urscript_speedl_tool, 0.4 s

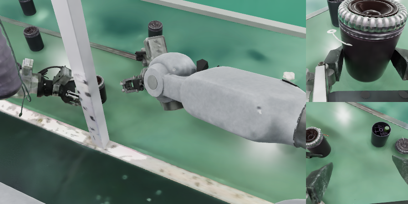R -29 599 590, -22 71 66, 95 0 32, 87. L -182 724 658, 92 35 17, 18 0 -98, 61. Camera 790, 0 76 65, 100 0 0

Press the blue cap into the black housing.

speedl(in_tool([0.000, 0.000, 0.000, 0.00, 0.00, 0.00]), a=5) # right
rq_move(0) # right
speedl(in_tool([-0.062, -0.042, -0.124, 0.22, 0.01, -0.08]), a=5) # left
rq_move(117) # left
